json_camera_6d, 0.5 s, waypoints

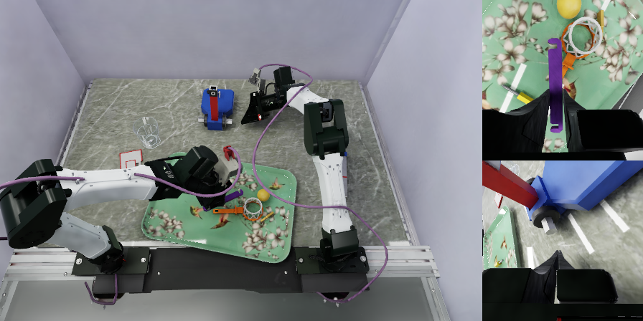R 10 -149 1076, -89 15 42, 38 -23 90, 0. L -59 115 866, 60 22 77, 49 65 -58, 18. Camera 878, 1 -53 -85
{"right": {"position": [0.010, -0.149, 1.076], "rotation": [-0.233, -0.962, -0.143, 0.383, -0.226, 0.896], "gripper": 0.000}, "left": {"position": [-0.059, 0.115, 0.866], "rotation": [0.625, -0.726, -0.285, 0.494, 0.651, -0.576], "gripper": 0.018}}

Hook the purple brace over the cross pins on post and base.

{"right": {"position": [0.020, -0.154, 1.062], "rotation": [-0.324, -0.892, -0.315, 0.463, -0.440, 0.770], "gripper": 0.000}, "left": {"position": [-0.096, 0.087, 0.865], "rotation": [0.575, -0.788, -0.221, 0.575, 0.582, -0.575], "gripper": 0.003}}
